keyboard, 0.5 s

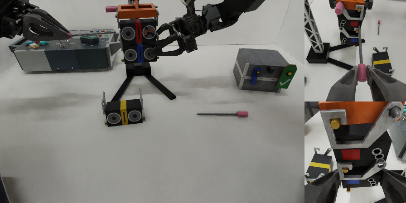R -2 183 472, -93 35 -15, -16 0 99, 54. L -202 128 420, 89 43 16, 16 4 -99, 11. Camera 315, -1 61 79, 100 2 0

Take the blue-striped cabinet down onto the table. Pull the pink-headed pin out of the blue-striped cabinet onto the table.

R> x41 L> r1 s1 x8
